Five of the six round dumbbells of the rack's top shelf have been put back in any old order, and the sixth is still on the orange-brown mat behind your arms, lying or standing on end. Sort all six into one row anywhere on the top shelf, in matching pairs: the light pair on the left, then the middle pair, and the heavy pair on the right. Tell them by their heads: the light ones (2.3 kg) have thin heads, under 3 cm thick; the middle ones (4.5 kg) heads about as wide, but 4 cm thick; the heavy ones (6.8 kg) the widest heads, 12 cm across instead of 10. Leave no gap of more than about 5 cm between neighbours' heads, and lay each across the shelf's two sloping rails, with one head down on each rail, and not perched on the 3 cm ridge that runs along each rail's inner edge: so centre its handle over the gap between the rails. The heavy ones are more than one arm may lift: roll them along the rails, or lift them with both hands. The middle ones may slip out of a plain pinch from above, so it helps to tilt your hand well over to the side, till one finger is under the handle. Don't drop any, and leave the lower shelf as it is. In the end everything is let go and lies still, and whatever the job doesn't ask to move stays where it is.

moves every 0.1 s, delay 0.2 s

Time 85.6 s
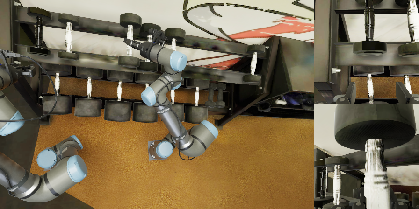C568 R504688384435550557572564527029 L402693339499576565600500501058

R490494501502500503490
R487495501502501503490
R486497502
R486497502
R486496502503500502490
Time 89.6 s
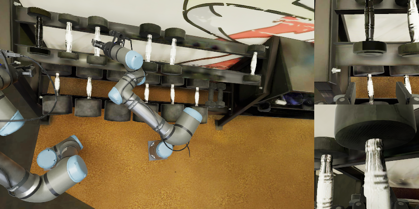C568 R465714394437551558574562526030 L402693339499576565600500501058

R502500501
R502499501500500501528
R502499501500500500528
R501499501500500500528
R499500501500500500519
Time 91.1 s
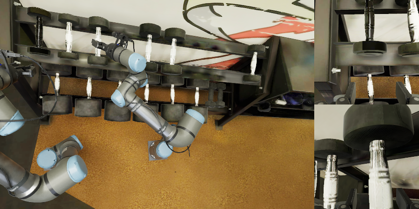C568 R468710390436550559573563526058 L402693339499576565600500501058

R504498496
R504498496
R504498497
R503498497
R503499498
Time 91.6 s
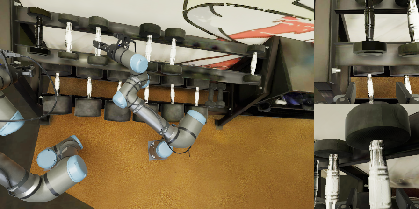C568 R470709389436550559573563526058 L402693339499576565600500501058

R503498498
R503499498
R503499498
R503499498
R502499498
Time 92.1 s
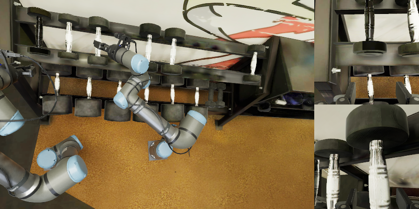C568 R471708388436550559573563526058 L402693339499576565600500501058

R502499498
R502499498
R503498498
R503499498
R503499498
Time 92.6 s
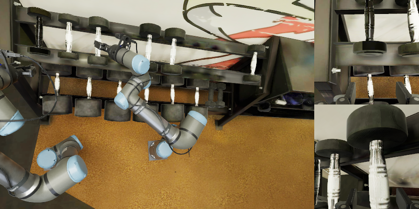C568 R471707387436550559573563526058 L402693339499576565600500501058

R502499498
R501500499
hold
hold
hold
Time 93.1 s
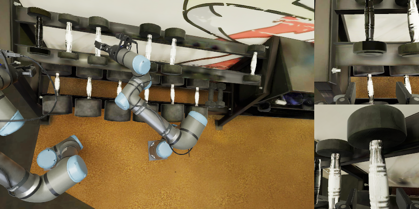C568 R472707387437550559573563526058 L402693339499576565600500501058

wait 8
R511496503501500499500
R522493505502500498500
R543485511504501495500
R555480514504502492500
R569475516505505489500
R574473514504507487500
R579474509504509485500
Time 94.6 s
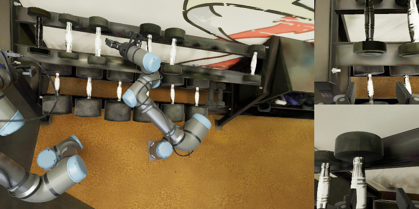C568 R491701392443552563580554527058 L402693339499576565600500501058

R580476505503509484500
R581484500501510485500
R582490499500510486500
R582496496499509486500
R582498495499508486500
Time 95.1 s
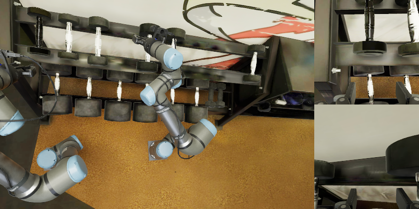C568 R528692396467561572593533515058 L402693339499576565600500501058

R583501493498507486500
R583503493498507486500
R582503491498506486500
R582504491498507486500
R582505490498507486500
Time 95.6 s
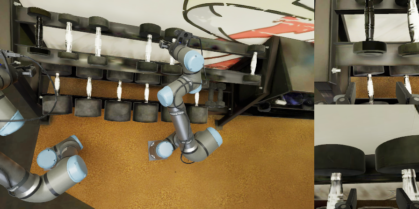C568 R566693394490567574599511504058 L402693339499576565600500501058

R582505490498507486500
R582505490498506486500
R582506490497506486500
R582506490497507486500
R582505490497507486500
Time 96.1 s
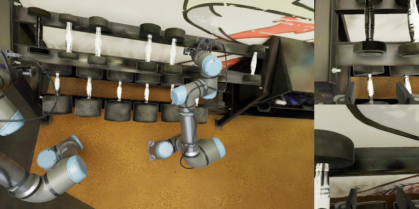C568 R604695391513568572599488493058 L402693339499576565600500501058

R582505490497507486500
R582505489497507486500
R581506490497507486500
R581506490496507486500
R582506491496506486500
